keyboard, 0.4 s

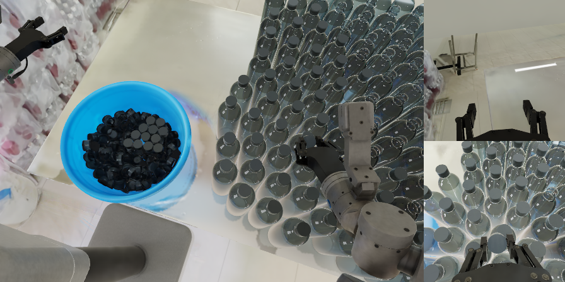R 198 529 202, -3 64 77, 100 0 4, 29. L -442 568 556, 42 21 88, 90 0 -43, 72. Camera 799, -1 93 36, 100 1 0

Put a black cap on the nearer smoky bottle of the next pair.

R> d57 f2 s16 i1 e5 x15
